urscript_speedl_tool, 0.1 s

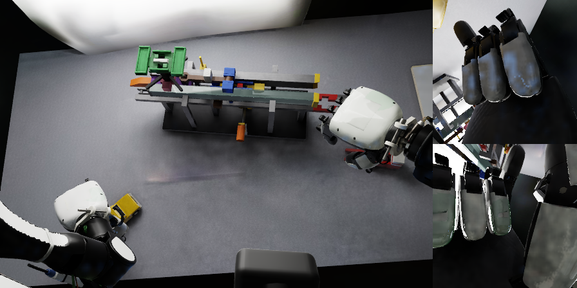R 160 685 191, -54 74 -41, 66 7 -75, 29, tips 48 100 69, 50 47 74, 23 76 8, 36 74 -7, 49 74 -22. L -323 793 82, 26 94 23, -68 1 74, 53, tips 25 -119 66, 26 -41 69, 13 -81 2, 28 -79 -10, 44 -78 -23. Camera 852, -10 95 29, 99 11 0

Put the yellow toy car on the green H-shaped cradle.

speedl(in_tool([0.009, 0.021, -0.011, 0.02, -0.06, 0.04]), a=5) # right
rq_move(159) # right
set_thumb([0.000, 0.000, 0.000]) # right
set_index([0.000, 0.000, 0.000]) # right
set_middle([0.000, 0.000, 0.000]) # right
set_ring([0.000, 0.000, 0.000]) # right
set_little([0.000, 0.000, 0.000]) # right
speedl(in_tool([0.000, 0.000, 0.000, 0.00, 0.00, 0.00]), a=5) # left
rq_move(101) # left
set_thumb([0.000, 0.000, 0.000]) # left
set_index([0.000, 0.000, 0.000]) # left
set_middle([0.000, 0.000, 0.000]) # left
set_ring([0.000, 0.000, 0.000]) # left
set_little([0.000, 0.000, 0.000]) # left
